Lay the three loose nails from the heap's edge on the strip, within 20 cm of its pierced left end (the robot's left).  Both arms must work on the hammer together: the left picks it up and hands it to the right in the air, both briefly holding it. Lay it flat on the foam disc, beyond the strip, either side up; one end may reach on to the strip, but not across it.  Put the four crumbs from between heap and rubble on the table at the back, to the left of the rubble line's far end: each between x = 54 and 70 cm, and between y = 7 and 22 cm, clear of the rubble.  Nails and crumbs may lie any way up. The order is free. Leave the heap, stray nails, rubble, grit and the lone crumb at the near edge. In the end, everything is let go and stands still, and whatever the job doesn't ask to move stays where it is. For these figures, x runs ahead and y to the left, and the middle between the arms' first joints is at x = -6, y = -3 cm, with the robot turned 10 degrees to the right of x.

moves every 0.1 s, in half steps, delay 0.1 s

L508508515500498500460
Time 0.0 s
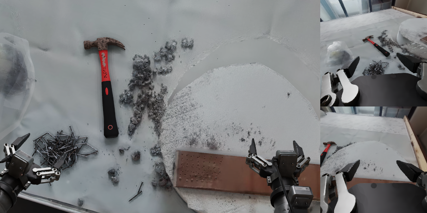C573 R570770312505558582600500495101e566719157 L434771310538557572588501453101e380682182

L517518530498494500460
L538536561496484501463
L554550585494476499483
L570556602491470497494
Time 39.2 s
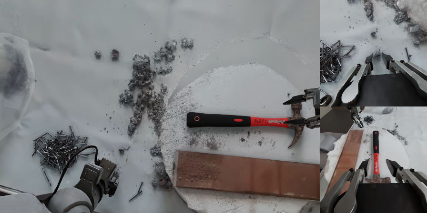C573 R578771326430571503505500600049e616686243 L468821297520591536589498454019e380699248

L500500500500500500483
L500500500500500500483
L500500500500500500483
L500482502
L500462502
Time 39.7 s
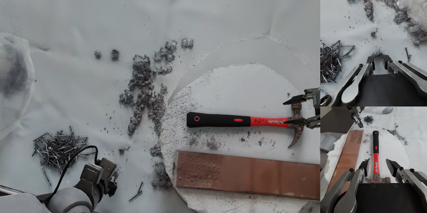C573 R578771326430571503505500600049e616686243 L468820296520591536589498454019e379698248

L499432522
L500410542
L504424588
L506450616
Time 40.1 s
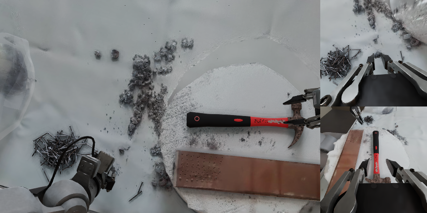C573 R578771326430571503505500600049e616686243 L468807302520591535589498454019e378694251

L500476644
L495490654e531520542
L494498657e540522549
L492500657
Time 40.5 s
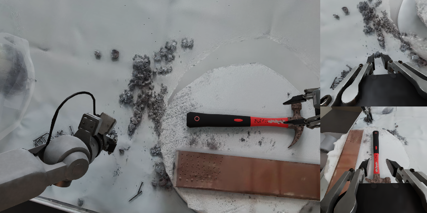C573 R578771326430571503505500600049e616686243 L469805329521591535588497453019e382695259

L492498657
L490498655
L489502653
L489506649e565492583
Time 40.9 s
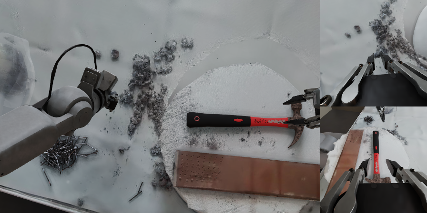C573 R578771326430571503505500600049e616686243 L469806354522591536588497453019e391698269

L488530619e568494575
L484548595
L486560551
L486556526
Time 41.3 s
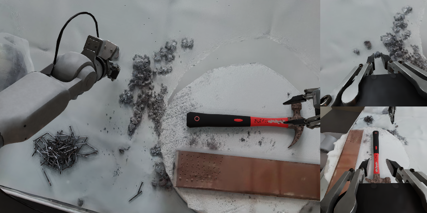C573 R578771326430571503505500600049e616686243 L469814376521591536589498454019e405699282

L489540510
L492528503
L496514503e508494511
L496506501e503492510
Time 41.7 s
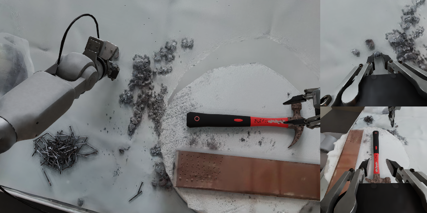C573 R578771326430571503505500600049e616686243 L468820377521591536589498454019e410701283

L497498505
L497498505
L496498503
L498496502
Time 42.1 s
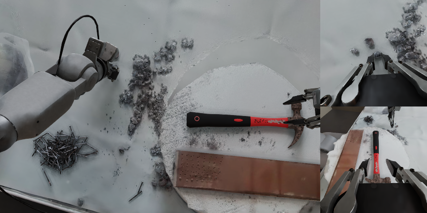C573 R578771326430571503505500600049e616686243 L468821377521591536589498454019e410700284

hold
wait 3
L498500500500500500519
L500500500500500500519
L500500500500500500516
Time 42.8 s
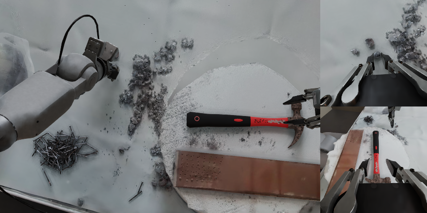C573 R578771326430571503505500600049e616686243 L467820377520591536589498454026e410700284

L500500500500500500505
hold
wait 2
L500480500
L500460500
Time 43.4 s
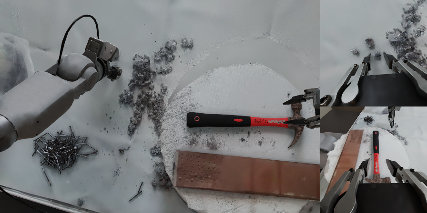C573 R578771326430571503505500600049e616686243 L467820376520591536589498454036e408699284

L506430487
L512414470
L521434424
L527466385e433476460
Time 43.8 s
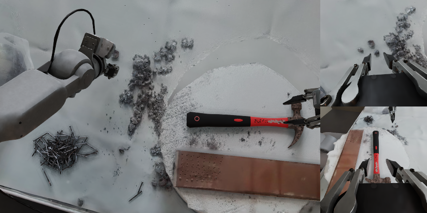C573 R578771326430571503505500600049e616686243 L466805372519591538590500456036e398695280

L531496349e440484455
L529502344
L528506340
L526506340
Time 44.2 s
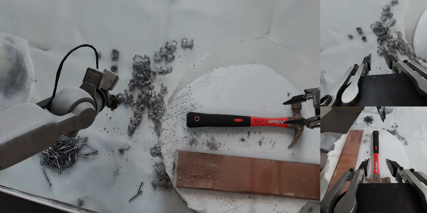C573 R578771326430571503505500600049e616686243 L470804344519591538589500455036e388692271

L525510348
L522512357
L517532390
L512552419
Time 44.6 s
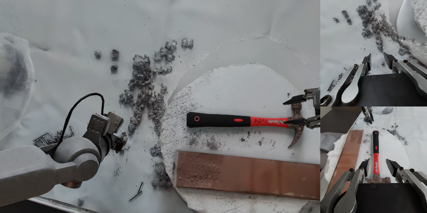C573 R578771326430571503505500600049e616686243 L474807318520591537589499454036e383694263

L505552457
L499544478e512526484
L499524496e508518489
L500512498
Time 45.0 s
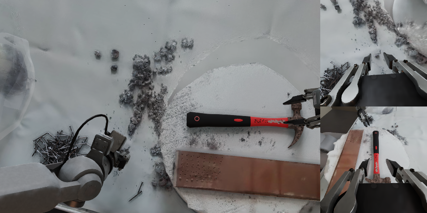C573 R578771326430571503505500600049e616686243 L474815313520591537589499454036e385697261

hold
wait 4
L500512498
L501522496
L499528496
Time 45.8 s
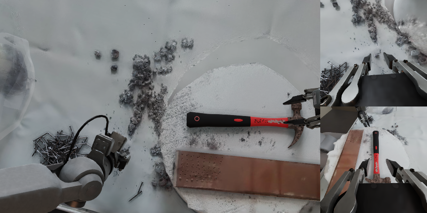C573 R578771326430571503505500600049e616686243 L474816313521591537589498454036e385699260

L499530496
L498520498
L498508498
hold
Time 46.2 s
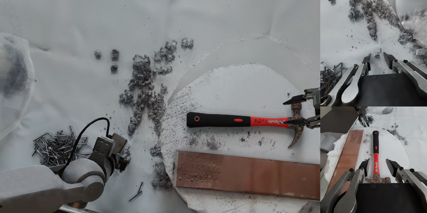C573 R578771326430571503505500600049e616686243 L474820313520591536589498454036e387701260

hold
hold
L500500498500500500465
L500500498500500500465
L500500498500500500475
